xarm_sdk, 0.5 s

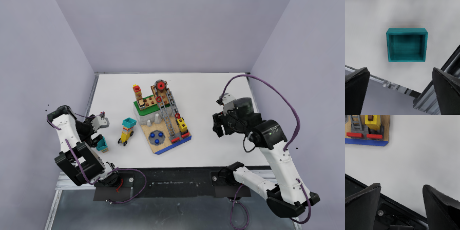R 175 -210 279, 61 34 -71, 49 -87 0, 56. L 184 406 127, 18 -33 -93, -89 -46 -2, 87. Camera -173 14 950, 51 -2 -86, -1 -100 1
right.set_servo_cartesian([175.1, -210.1, 279.0, 179.7, -44.5, 29.3])
right.set_gripper_position(524)
left.set_servo_cartesian([183.9, 406.0, 127.2, -179.0, -21.9, -63.0])
left.set_gripper_position(825)

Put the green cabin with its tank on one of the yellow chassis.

right.set_servo_cartesian([175.0, -210.2, 277.3, 179.7, -44.0, 29.3])
right.set_gripper_position(526)
left.set_servo_cartesian([176.8, 400.7, 126.1, -180.8, -22.7, -62.3])
left.set_gripper_position(826)
